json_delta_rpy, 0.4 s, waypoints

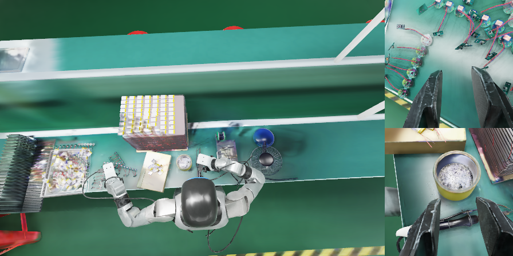R 207 -3 128, 20 71 -67, 96 -27 0, 33. L 177 474 49, 41 41 -81, 35 -90 -28, 26. Camera 17 19 1101, 37 0 -93, -4 -100 -2

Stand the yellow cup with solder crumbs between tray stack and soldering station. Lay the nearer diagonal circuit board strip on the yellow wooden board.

{"right": {"position": {"x": -9.1, "y": 58.8, "z": -19.7}, "rotation": {"roll": -5.2, "pitch": 1.7, "yaw": 3.1}, "grip": 0.39}, "left": {"position": {"x": 19.2, "y": -52.7, "z": 1.8}, "rotation": {"roll": -8.9, "pitch": -2.2, "yaw": 28.2}}}
